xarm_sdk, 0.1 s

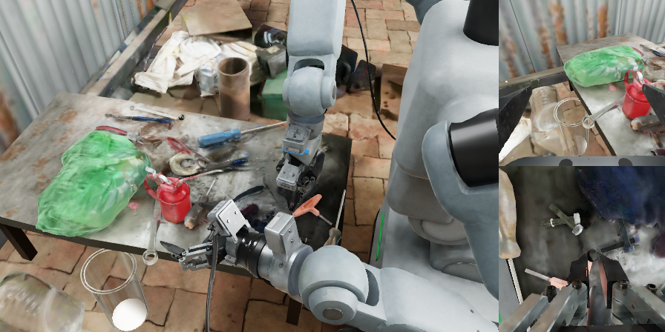R 265 94 72, 0 17 -99, 100 -7 -1, 12. L 421 331 246, 93 -26 -26, -27 -96 -4, 101. Camera 169 717 859, 21 -66 -72, -95 -31 0
right.set_servo_cartesian([265.2, 93.7, 71.6, -179.4, -9.8, 85.9])
right.set_gripper_position(96)
left.set_servo_cartesian([421.1, 330.9, 245.7, -172.2, -74.9, -23.5])
left.set_gripper_position(850)

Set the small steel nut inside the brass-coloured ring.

right.set_servo_cartesian([297.4, 87.9, 85.1, -179.9, -10.5, 86.0])
right.set_gripper_position(0)
